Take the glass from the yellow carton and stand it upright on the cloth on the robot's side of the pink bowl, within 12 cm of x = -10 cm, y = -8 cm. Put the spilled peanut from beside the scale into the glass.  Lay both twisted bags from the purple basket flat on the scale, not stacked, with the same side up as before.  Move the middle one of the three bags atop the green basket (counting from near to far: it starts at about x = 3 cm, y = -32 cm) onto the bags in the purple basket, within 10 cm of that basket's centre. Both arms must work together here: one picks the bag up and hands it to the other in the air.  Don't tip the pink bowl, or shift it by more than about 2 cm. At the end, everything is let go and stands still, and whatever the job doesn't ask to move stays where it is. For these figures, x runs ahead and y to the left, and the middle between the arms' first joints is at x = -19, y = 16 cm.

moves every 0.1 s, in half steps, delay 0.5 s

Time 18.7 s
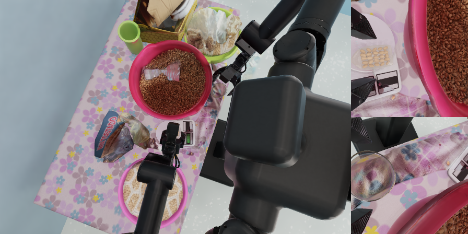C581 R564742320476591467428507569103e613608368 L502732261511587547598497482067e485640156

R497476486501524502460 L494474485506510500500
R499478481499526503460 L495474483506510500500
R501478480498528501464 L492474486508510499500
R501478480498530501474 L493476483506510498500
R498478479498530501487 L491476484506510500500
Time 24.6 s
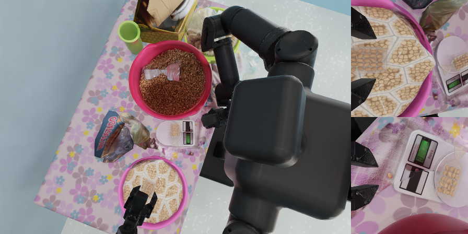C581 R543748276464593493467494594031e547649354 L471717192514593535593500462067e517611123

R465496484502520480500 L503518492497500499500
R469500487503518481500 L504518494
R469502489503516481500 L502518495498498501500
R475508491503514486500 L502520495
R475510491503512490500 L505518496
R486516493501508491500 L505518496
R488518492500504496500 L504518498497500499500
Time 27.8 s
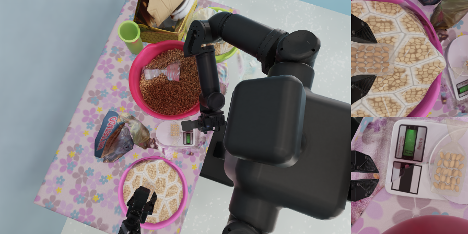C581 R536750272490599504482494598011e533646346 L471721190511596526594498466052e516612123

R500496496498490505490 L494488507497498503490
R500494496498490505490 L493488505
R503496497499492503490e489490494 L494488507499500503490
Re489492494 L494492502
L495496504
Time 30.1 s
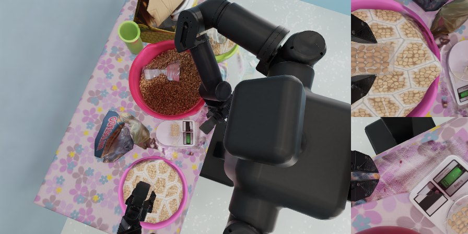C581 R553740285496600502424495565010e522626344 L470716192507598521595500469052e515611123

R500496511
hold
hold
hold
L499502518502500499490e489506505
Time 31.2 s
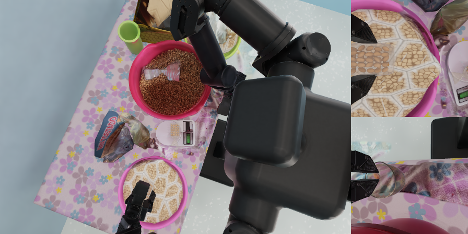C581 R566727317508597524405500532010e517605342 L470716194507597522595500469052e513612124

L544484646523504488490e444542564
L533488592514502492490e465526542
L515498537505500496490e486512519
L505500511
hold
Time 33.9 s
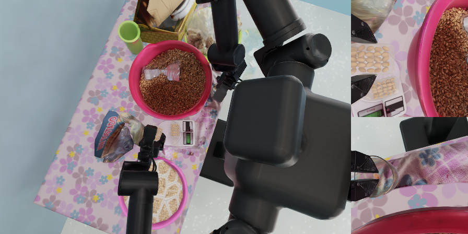C581 R564734320502600503416500555010e539601363 L480726259510587548598499481052e484635153

R499520498 L506526510494492500490
R499520498 L510526509494492500490
R497518497 L509526511494492500490
R497518497 L510528509494492500490
R497520499 L509526511496494500490
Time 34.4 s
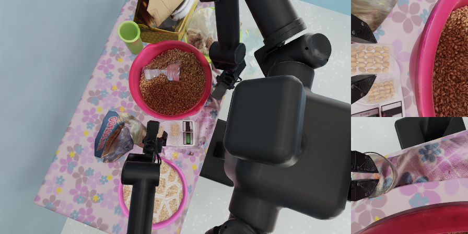C581 R564739321500600501419500558010e542604366 L481732261506590544599500488052e483640159

R497520499 L508528510496494500490
R499520498 L505528507496494500490
R498518496 L507528506
R498518496 L504528505498496501490
R497516497 L504530500
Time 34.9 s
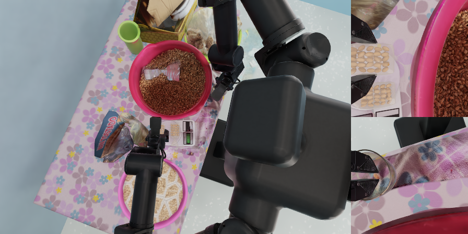C581 R564743321500600501419500559010e542609365 L483739263502592539600500495052e483646165

R497516499 L508532499
R497510499498500501514 L506526498
R499504498 L506518498
R499502498 L504510498499500498514
R500502500500500500496 L504506498499500498512
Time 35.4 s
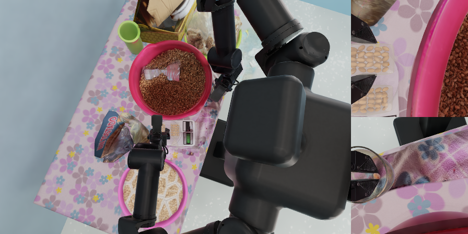C581 R565748321500600501419500559010e541613365 L483746265499593537600501500052e484651169

R499490498 L502502499499500498509
R499478498 L502502499
R498470501 L502490499
R499470503 L502478499
R499470503 L496470500501502502500
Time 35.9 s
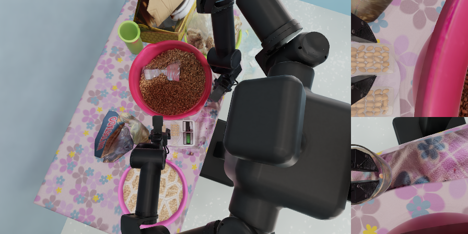C581 R564750321500600500419500558014e541614365 L483750265499593536600501500057e485652170

R501470502 L490470497503504501500
R499470503 L491472493504508500481
R498472501 L489474489507512501481
R501472502497500503500 L491476484508516499486
R502472504495500504500 L491476482510518498495
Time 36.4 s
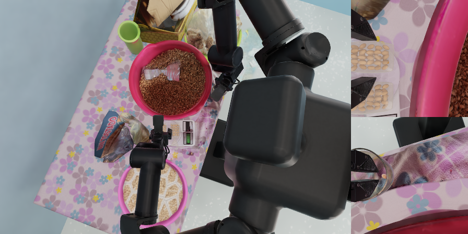C581 R564745321500600500419500558012e541610365 L485749265501593536600499500063e485652170

R506472509493500505540 L487476479513520499500
R502472510490498506540 L490478476512522497500
R508474514488498507540 L489480474512522497500
R505474517487498512540 L486478477512522497500
R510474520485500511531 L487482473512522497500
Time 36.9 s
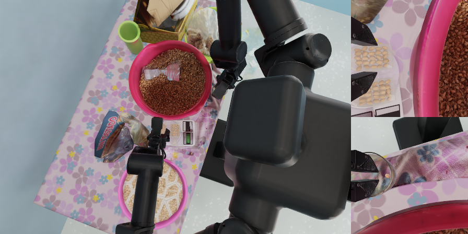C581 R564737321499600498418500558012e544601366 L484741264506591542599498488045e483646164

R511476521485500511519 L486480476513522499500
R510478524487498510507 L488482475512522497500
R511478521487498510500 L486480477512522497500
R508488519493500505500 L486492482506512500500
R505498513 L491500489
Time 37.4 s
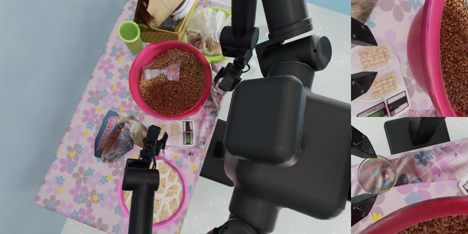C581 R565730322491599485417500555069e553591369 L484734260520584551594498466045e484638155

L498502496
hold
hold
hold
R492498527504492500500e491488493
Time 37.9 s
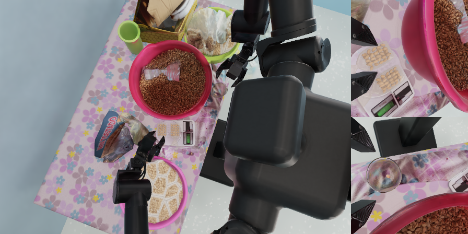C581 R567725326484595475416500554081e558584368 L482730257530578555587501451045e486635151

R469490595514472497500e471454471
R438470672527454493500e454420445
R411436722540448492500e450402425
R409410712541454490500e461408421
R430422647530470494500e478438442
R466462564514486498500e494474474
R495492513
hold
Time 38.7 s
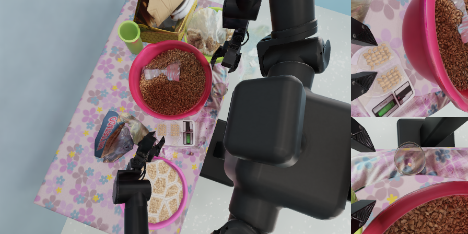C581 R560721349494598484406500533081e552574362 L482730256530578554587501451045e486635151

hold
hold
hold
hold
hold
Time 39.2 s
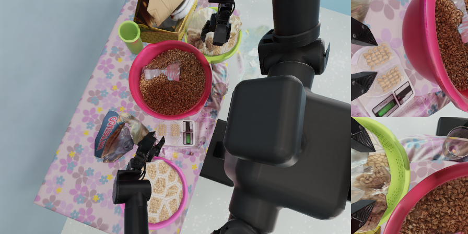C581 R550709374500600500401500516081e548563352 L482730256530578554587501451045e486635151

hold
R494508502494510502500
R487516505488518503500
R488522507490516502500
R490524506493514503500
R494526500494510502500
R496526502496506502500
R500528500
R503528501
R500528500
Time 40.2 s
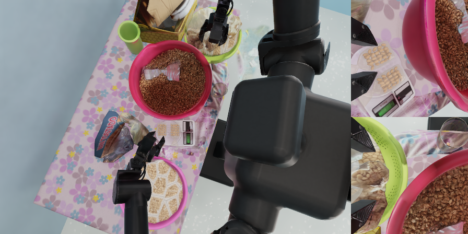C581 R547712374498600494403500525081e550566356 L482730256530578554587501451045e486635151

R500528500
R500524500
R500518500
R500510500500500500463
R501504502500500500463
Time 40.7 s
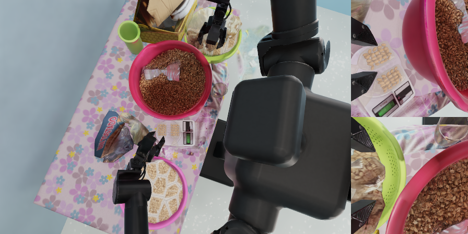C581 R547719374497600492404500528081e551572361 L482730256530578554587501451045e486635151

R503504501499500498470
R505504502499502498486
R505504502500502500486
R505502502502502499486
R505492502
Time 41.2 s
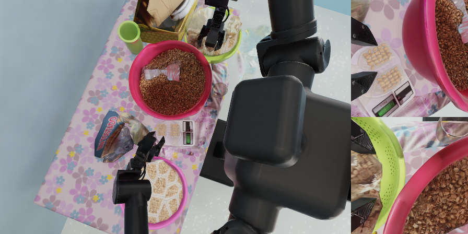C581 R546723374497600492404499528068e551576362 L482730256530578554587501451045e486635151

R505480502
R505474502
R501472502
R501474502
R501474502
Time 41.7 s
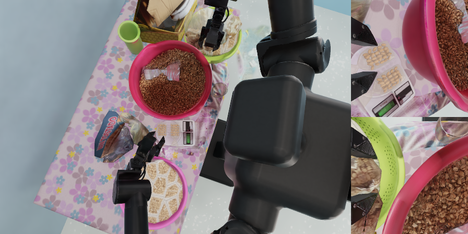C581 R546723374497600492404500528059e551576362 L482730256530578554587501451045e486635151

R501474502
R501472502
R499472503500504500490
R497474503
R493476503502506499490
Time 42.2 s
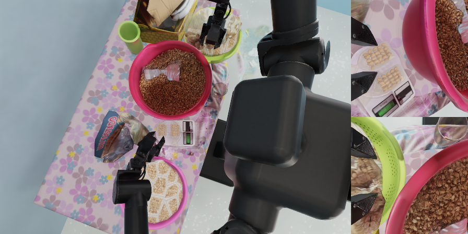C581 R546717374497600492404500528059e551571360 L482730256530578554587501451045e486635151

R492476501504508498490
R491476499504508498490
R489476500504510498490
R487476501504510498490
R489476500504510498490
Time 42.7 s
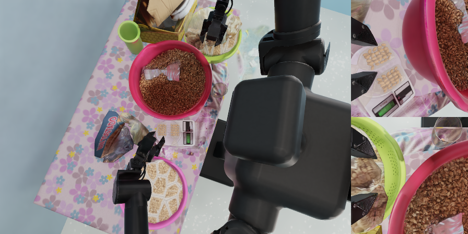C581 R546710374497600492405500530059e552565356 L482730256530578554587501451045e486635151

R494486500504506498490
R499496503
hold
hold
hold
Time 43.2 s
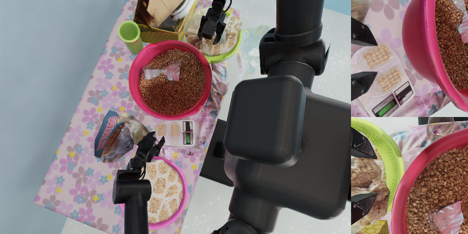C581 R543704373498600495408500538059e551561352 L482730256530578554587501451045e486635151

R473500472493500505490e497500499
R409492393473498513490e485500489
R343474294451494522490e468500479
R314444228438488528490e457500470
R392458326461490516490e475500480
R413442330460488514490e475500482
R405418299450488516490e471502477
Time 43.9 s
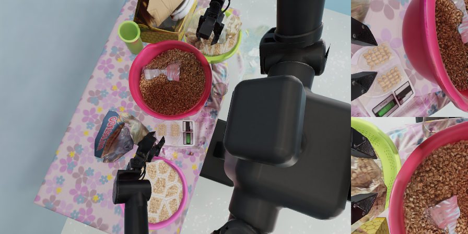C581 R540703372497600495408500540059e550559350 L482730256530578554587501451045e486635151

R433426331460486514490e476500479
R479472433484494504490e490500491
R498496486
hold
hold
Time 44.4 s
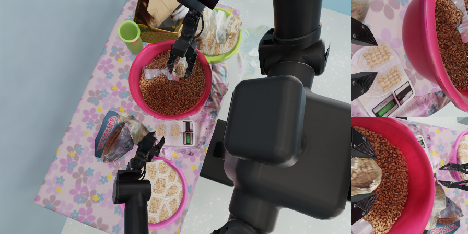C581 R505692322482587454407499536059e543559345 L482730256530578554587501451045e486635151

hold
L494494507502500504500e498498501
L479476528512506513500e495496504
L463448558522514523500e490496508
L454422579533520534500e486494514
L456394598543528541500e483490518
L466378598545534546500e480488521
